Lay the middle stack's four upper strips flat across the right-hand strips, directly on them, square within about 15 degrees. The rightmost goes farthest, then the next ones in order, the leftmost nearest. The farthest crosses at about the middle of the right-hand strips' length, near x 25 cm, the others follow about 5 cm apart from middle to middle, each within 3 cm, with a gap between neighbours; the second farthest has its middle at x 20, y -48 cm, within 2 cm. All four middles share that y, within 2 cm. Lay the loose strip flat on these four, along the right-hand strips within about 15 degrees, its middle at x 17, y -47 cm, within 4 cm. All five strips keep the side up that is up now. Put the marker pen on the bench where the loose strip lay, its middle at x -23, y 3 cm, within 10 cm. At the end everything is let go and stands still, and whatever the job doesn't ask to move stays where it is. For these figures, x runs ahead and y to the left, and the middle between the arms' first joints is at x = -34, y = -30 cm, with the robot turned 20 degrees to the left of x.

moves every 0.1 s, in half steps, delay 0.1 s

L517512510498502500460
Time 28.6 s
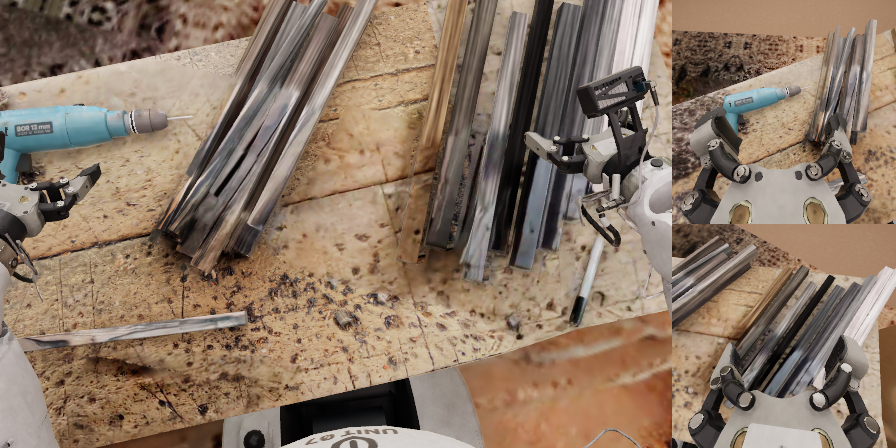C581 R576688316467559574592502540121e618661196 L407678300511555583599500487120e425674181

L536522519498502502460
L568540535490510503460
L591552547481518504460
L601558556475522505460
L603560556473524506461
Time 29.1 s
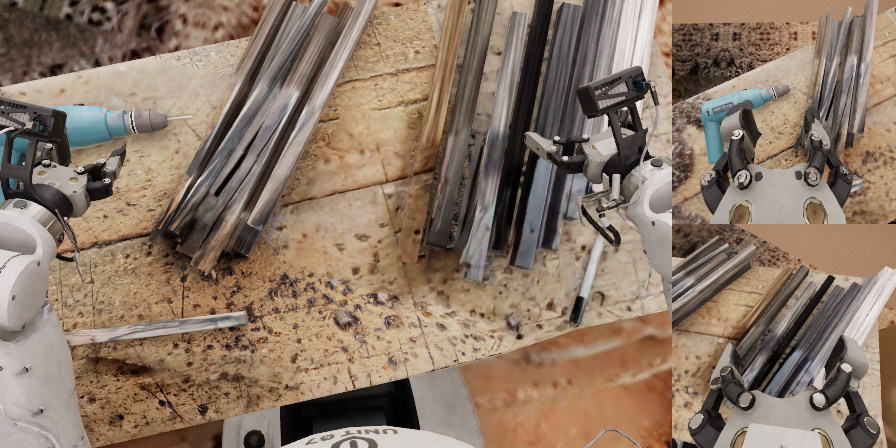C581 R576688316467559574592502540121e618661196 L423689308516566573597502477049e427674189

L601564556473524506476
L598568554473524506489
L586576548477520507500
L573582542481516506500e510482564
L547572525490510503500e503488535
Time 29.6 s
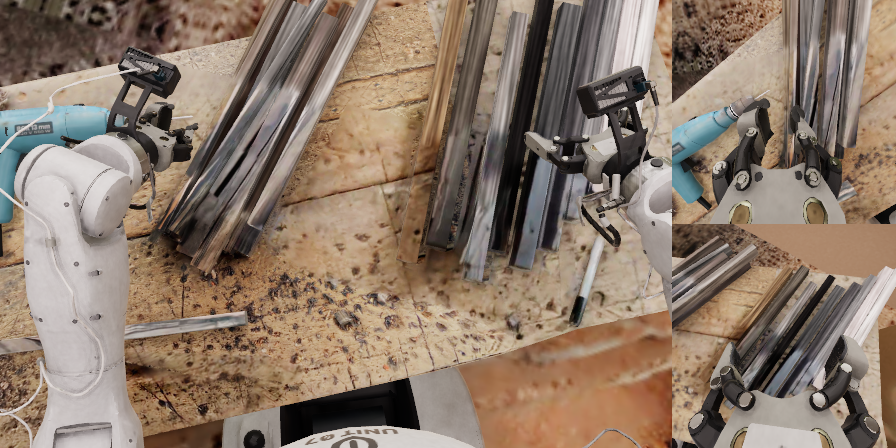C581 R576688316467559574592502540121e618661196 L446708321524581554591500459026e429672207

L521556511
L508530501
L506510499
hold
hold
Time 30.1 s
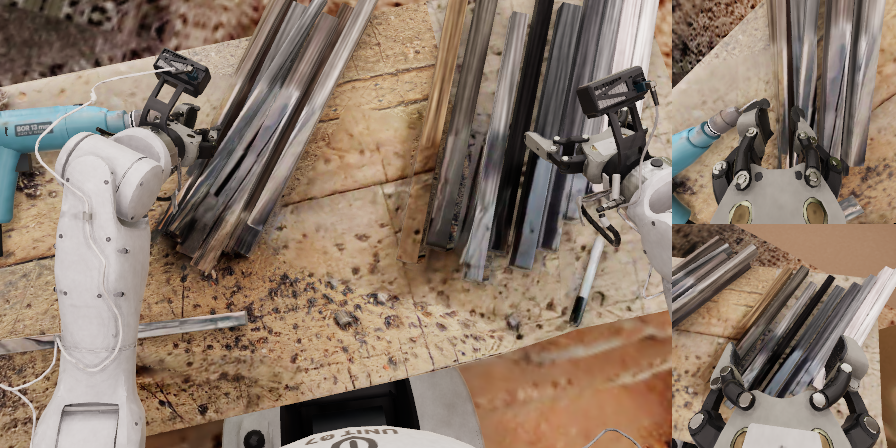C581 R576688316467559574592502540121e618661196 L448715322524582552591500458026e430671211

L502506498
L504512499
L503516496
L503514494
L503514496
L502516498
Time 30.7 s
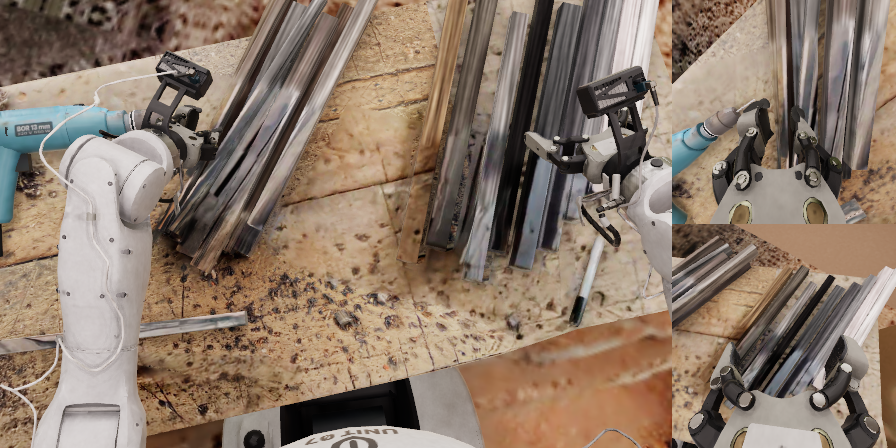C581 R576688316467559574592502540121e618661196 L448717322524582552591501458026e430671210

L503518496
L503514496
L503514496
L502514498
L502516498
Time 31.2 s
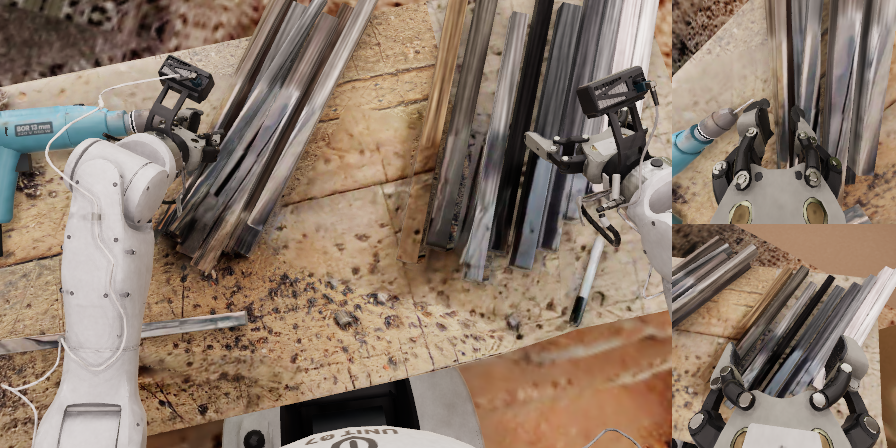C581 R576688316467559574592502540121e618661196 L448720322524582552591501458026e430671210

L503514496
L503514496
L502516498
L502518498
L502512498
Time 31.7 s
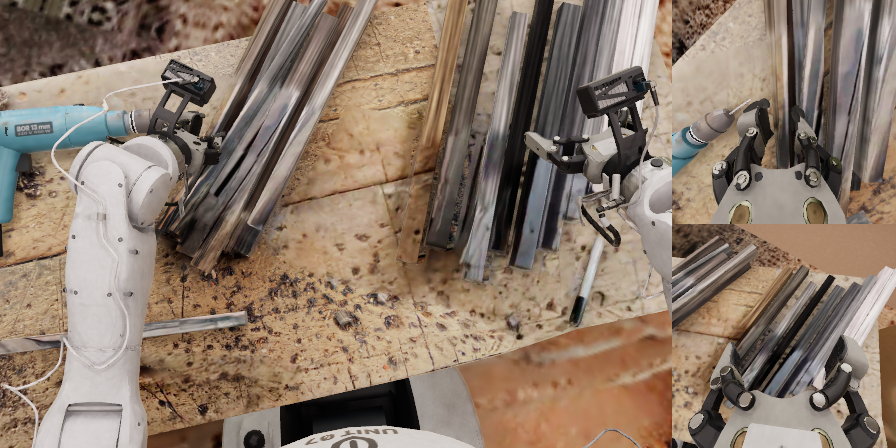C581 R576688316467559574592502540121e618661196 L448724322524582553591501458026e430671210

L503506496
L504504497
L504504497
L503504496
L503504496
L504504497
L504504497
L503504496
L503504496
L503504496
L504504497
L503504496
L503504496
L503504496
L503504496
L503504496
L502504498
L502504498
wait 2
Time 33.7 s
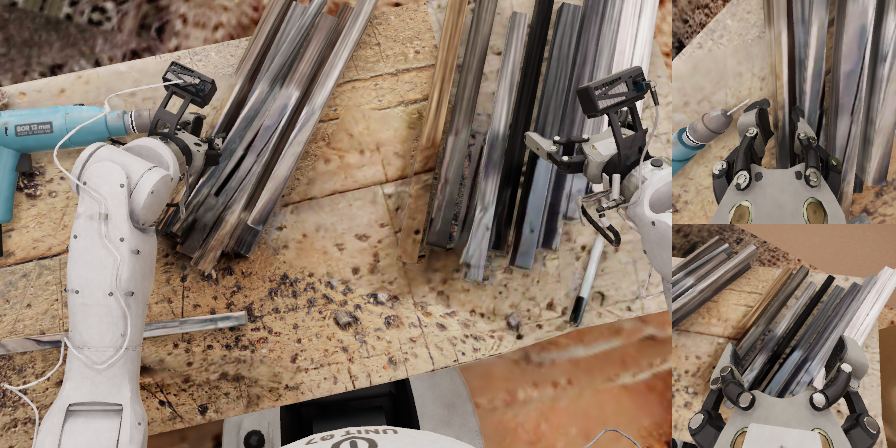C581 R576688316467559574592502540121e618661196 L448724322524582552591500458025e430671210

hold
R482502483499492496500 L502500500500500500475
R464504469495482491500 L500500500500500500475
R453506459492464485500 L498498502500500500486
R453506459489452480500 L498498502500500500486
R460504464487450476460 L496488501500496500486
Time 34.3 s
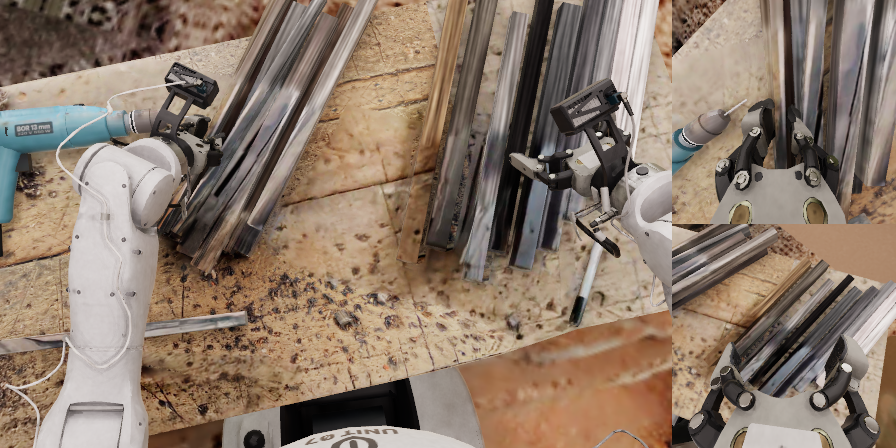C581 R568689309457566561580496560121e622657199 L449725322524582552591500458015e430671210

R464502467489450476460 L494480503500494500490
R464502469489450476460 L493458505
R464502469489450476460 L495438507
R464500469489450476464 L514408500506504499490
R464500471489450476479 L530388490506510499490
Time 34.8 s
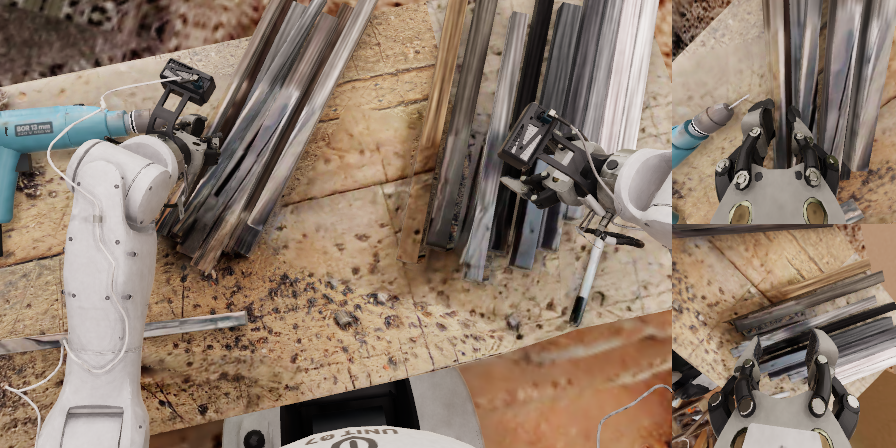C581 R559690299451582531543492590049e626648213 L450716319523584550591499458015e430672209

R463500473489448478493 L559408470506530499490
R461498473491450479500 L577440454506548499490
R458498470491450479500e479482578 L584470443504554501490
R452498467489448478500e475474581 L580482442502554500490e458488498
R460500470492464483500 L582490442502554500490e449482507
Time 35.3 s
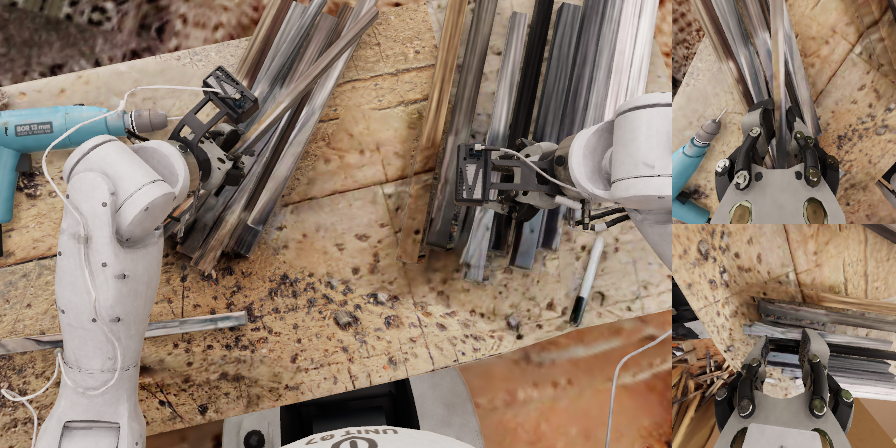C581 R550691290462593500496499600043e622646229 L470704306544582537567498426015e428671209

R457498472497478492500 L578492446504554503490
R474500480499490496500 L584488445504556501490
R491500493 L584488445504554499490e474478531
Re513470508 L586490445504548499490e473476535
Re515464508 L582494442504546503490
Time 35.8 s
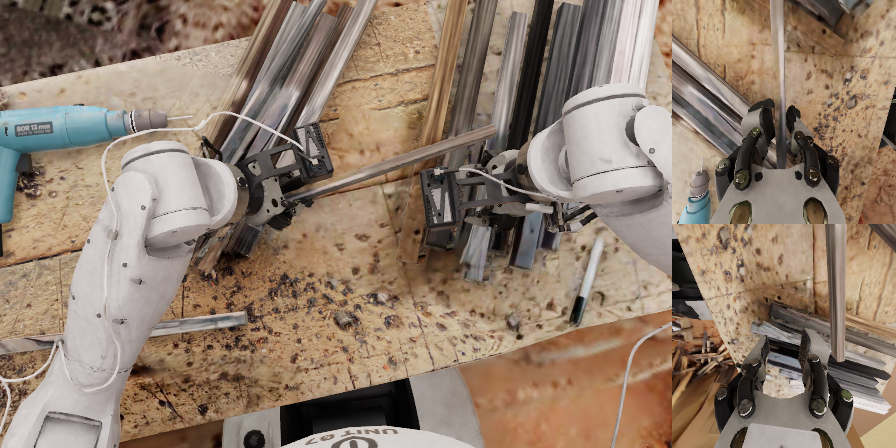C581 R544691287465594495487501599043e620643236 L491704289556582513525499403015e422668212

R506498503 L568492457502528500490
L552488473502510498490
L526490489e484488512
Re506486503 L513492496e478484513
Re506486503 L495492507
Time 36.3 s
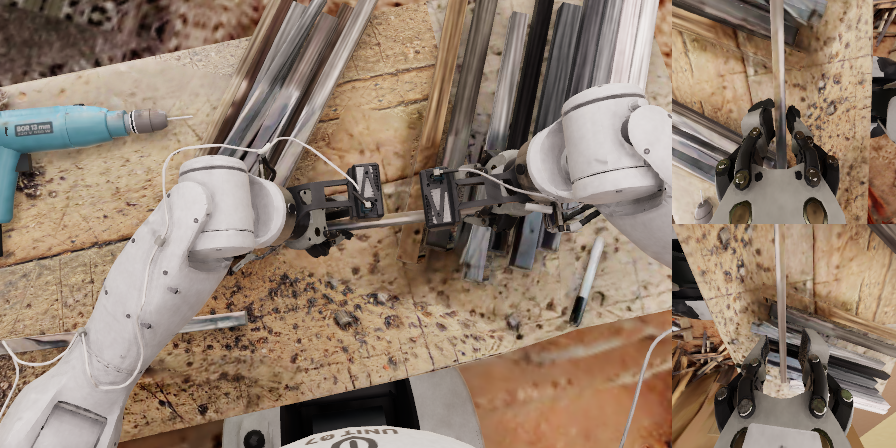C581 R544691287466594495487501599043e622639237 L502705281557582506512498401015e421666215

L499488508
L501488508
L501488508
L501488506
L501488506
L501488506
L501490508
L501490508
L501492506
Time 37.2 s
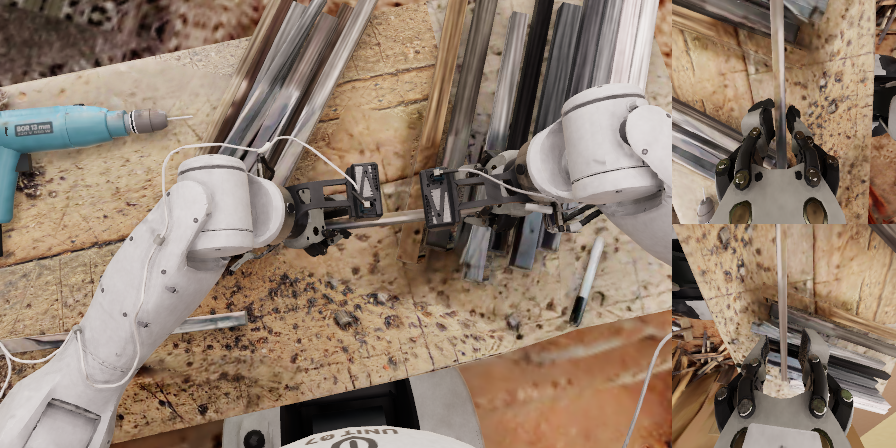C581 R544691287466594495487501599043e622638238 L502704282557582506512499401015e420665216

L499494504
L499494504
L499494504
L499494504
L499494504
L499494504
L499496504
L499498504
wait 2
R484516498
R466530495
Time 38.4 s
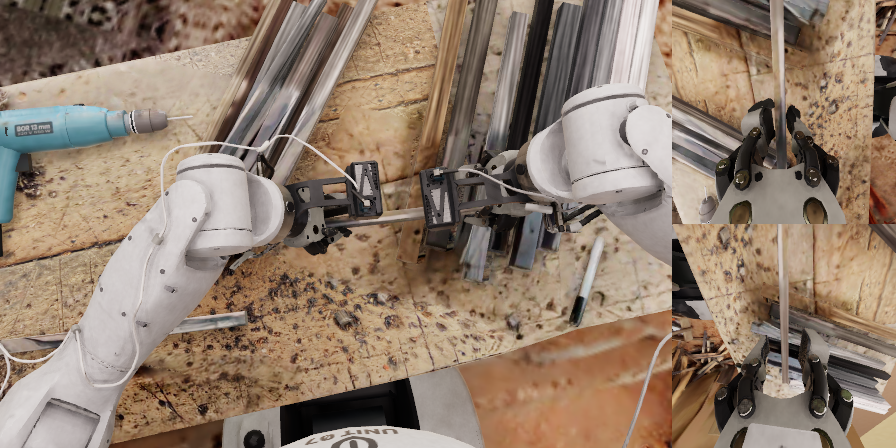C581 R544691288467594496487500599043e621638238 L502703282557582507512499401015e419664217

R457548488 Le476480515
R459556490e482510516 Le467472520
R473550490e490498515 L496502499
R488536496
R496518501500500500460
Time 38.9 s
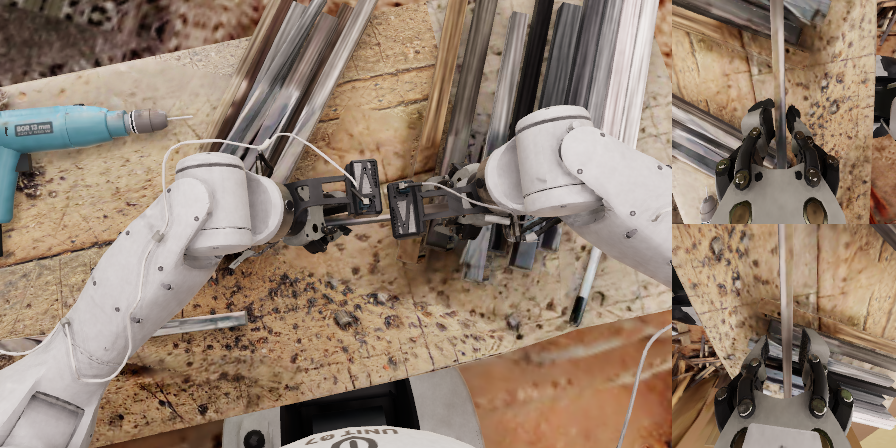C581 R536702286466594496487500599043e618641241 L502703283557582507513500401015e415661219

R498508498498500502460 Le489490507
R500502498500500500472 Le489490507
R500502498500500500486
R500502498500500500486
R500502498498500500486
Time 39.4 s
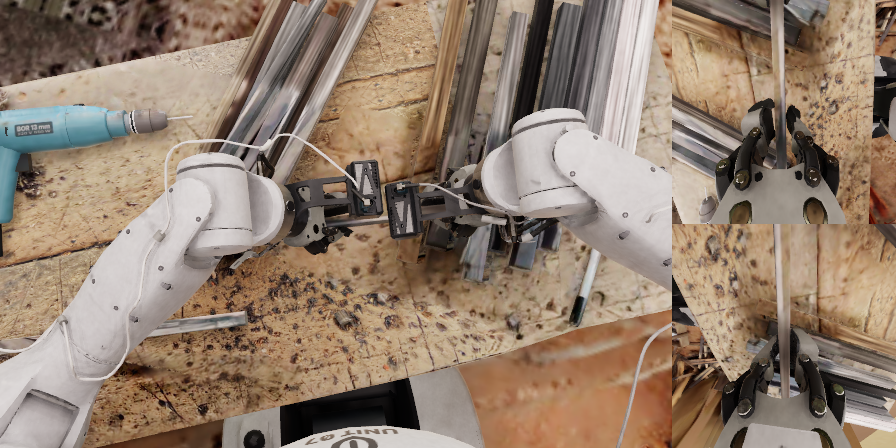C581 R536703286466594496487500599015e618641241 L502703282557582507512499401015e414660220

L498500500502500500525
L498500500502500500525
L498502500500500502520
R496498499 L498504498498500502505
R496498499 L498504498
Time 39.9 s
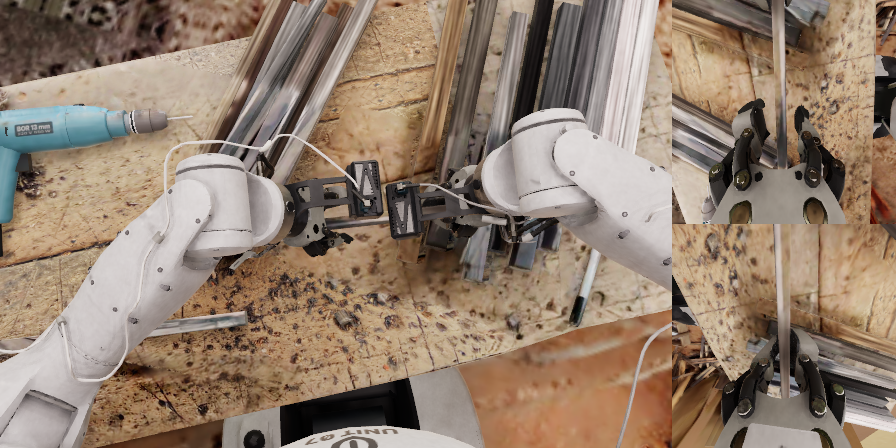C581 R536704286467594495487501599015e618642241 L502702283557582507512500401038e414660220

L498506498
L498506498
L492480497
L486452496
R514500502e514480498 L448444529502490500500
R530500502e523472491 L416454555502482500500e442452508
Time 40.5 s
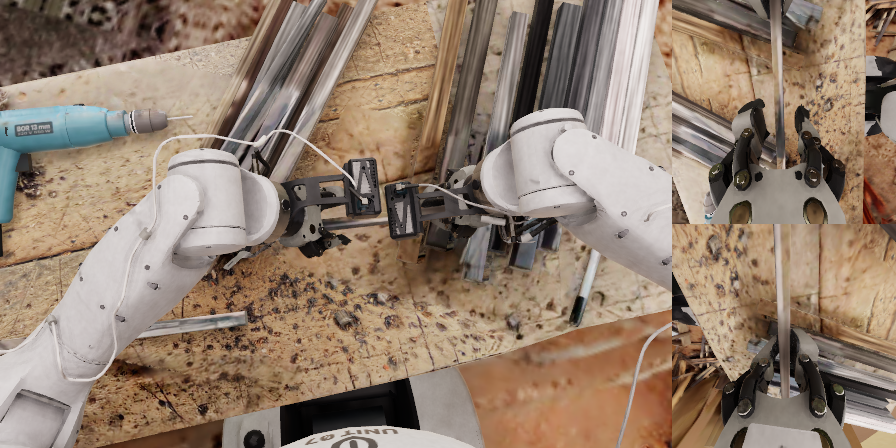C581 R536703285465594494487501599015e619640239 L499695283557582507514499401038e411658220

R568502503502504498490 L402488571502460502494e445464491
R591504502502508498490 L405514576502444502494
R617506502500518498490 L413532565500440500500
R627506503500526500490 L413536563498440500500
R633510504500528498490 L415540561498440500500
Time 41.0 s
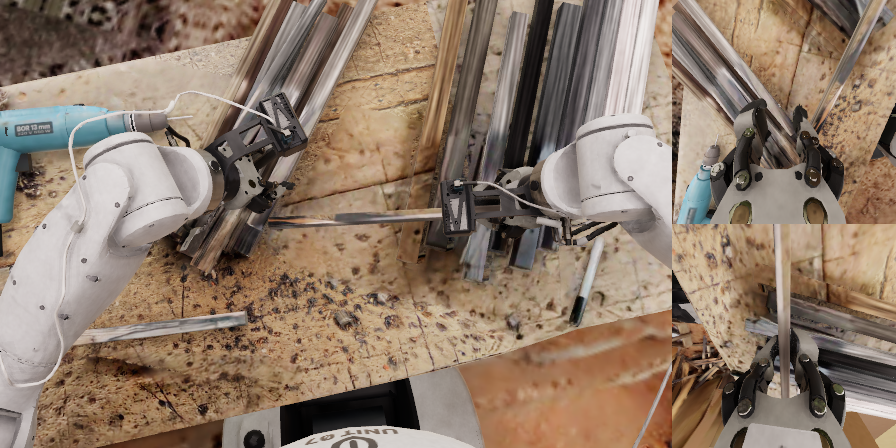C581 R559704286465594499498500600015e629630229 L476697302548582533557500418033e403654216

R633512502498528498490 L415544561498440500500
R633522502498526498490 L422558556498444500500
R633530502501526496490 L426570555498450500500
R605556498501520496490 L453572532496472499500
R579582495498512498490 L478566511498490500500
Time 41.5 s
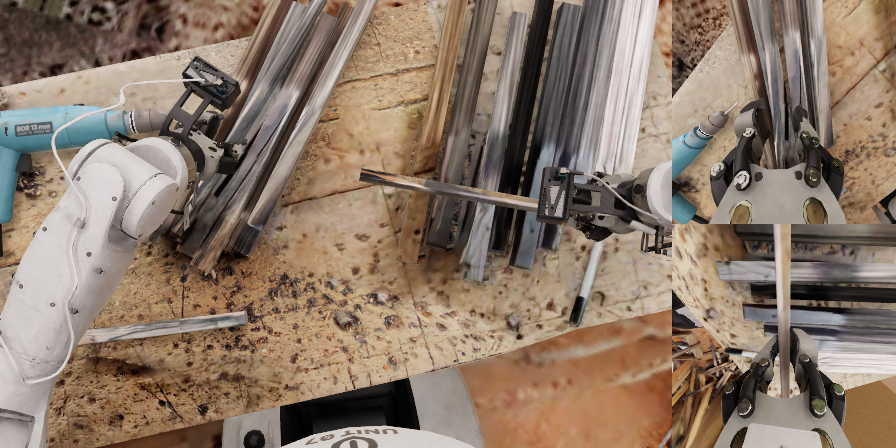C581 R589711287466594508519499598015e636621218 L457710317529582550587500450033e405658213

R540576491496506499490 L494540501e515514494
R515560494 L499520494e511510495
R498538498 L501504496
R503526496 L498504498
R502512498500500500514 L500504498
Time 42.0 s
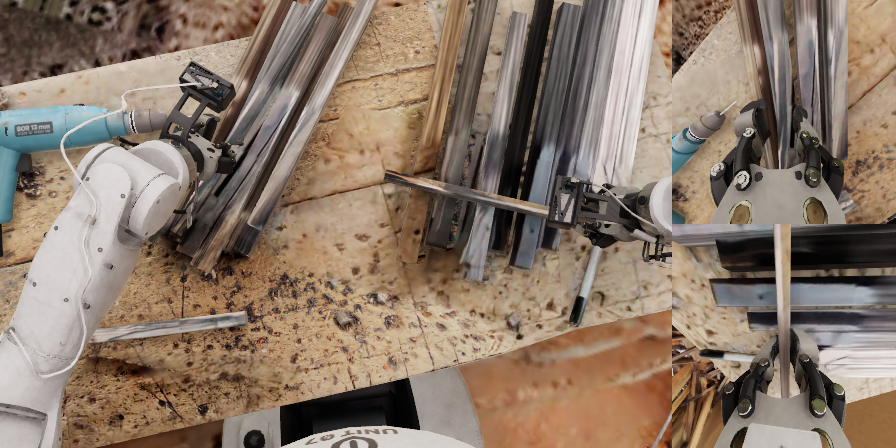C581 R594724286466594507522501598015e635623218 L456715317528582550587500451033e408660213

R502506500500500500512 L500504498
R502502498500500498510 L498504498
R504502499 L498504498
R502502498 L498504498
R504502499 L498504498
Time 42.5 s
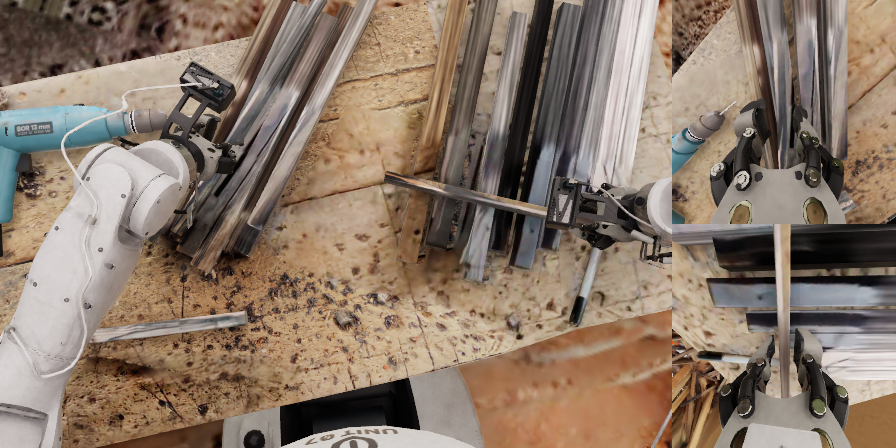C581 R593724286466594507522501598026e635624219 L456715317528582550587500451033e408660213

R504502499 L498504498
R504502499
R504502499
R504502499
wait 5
R500482500 L503510504
R500464500 L507522511
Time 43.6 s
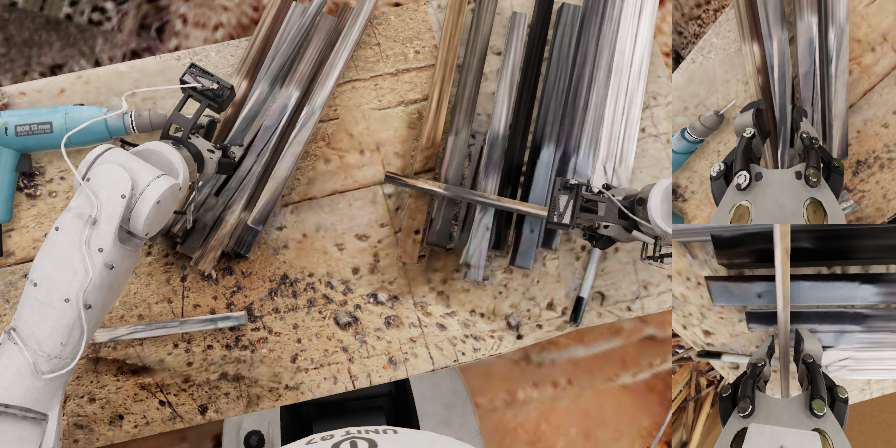C581 R594724286467594507522501598026e636622218 L456716317528582550587500451033e408660213

R496432503 L507530509
R491410505502496502500 L503530504
R475400507502490502519 L502530500
R461404507502484500519 L502530498
R434418507504480501512 L502520498498500500467
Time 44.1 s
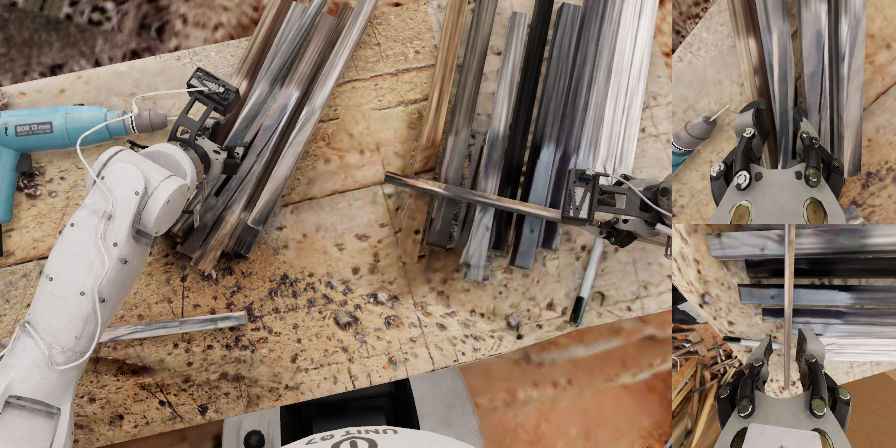C581 R590704286467594503516502599043e637618216 L457723318528582550587500451033e410661213

R420430507504480501500 L500508498498500500467
R402450505502478502500 L502500500500500500479
R396462506502478502500 L502500500500500500482
R391476503501478504500 L502486500500500500482
R391482503501480504500 L502474500500500500482
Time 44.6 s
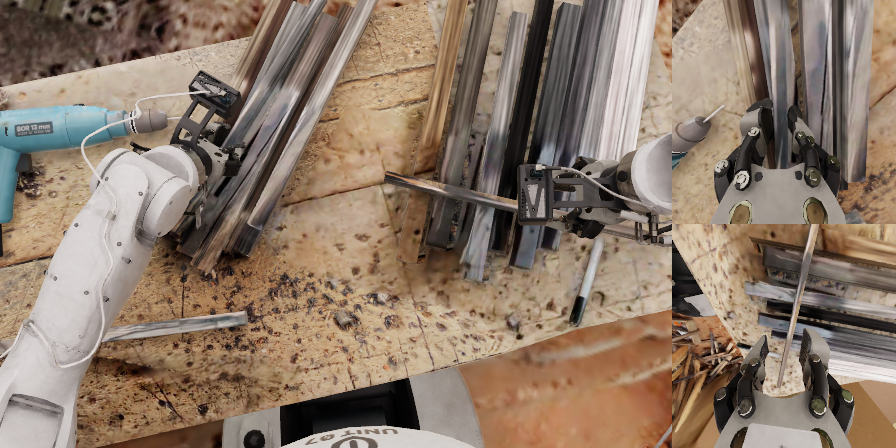C581 R568693287467594498498501600045e633624224 L457724318528582549587500451019e410661213

R393486502502482502500 L502438502
R393490500502482502500 L501408506
R413492500500488502500 L532396490506518499490
R434492499500494502500 L559404468506534499490
R467496502 L577438450504546499490
